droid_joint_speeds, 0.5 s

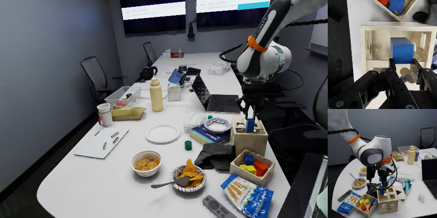R joints -41 5 7 -148 -1 152 24, 364 -245 202, -2 2 -100, 85 53 -1, 28. Camera 86 544 626, 67 -62 -42, -71 -70 -8

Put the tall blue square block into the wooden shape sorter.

[0.03, 0.31, -0.05, 0.02, -0.11, 0.29, 0.09, 1.00]
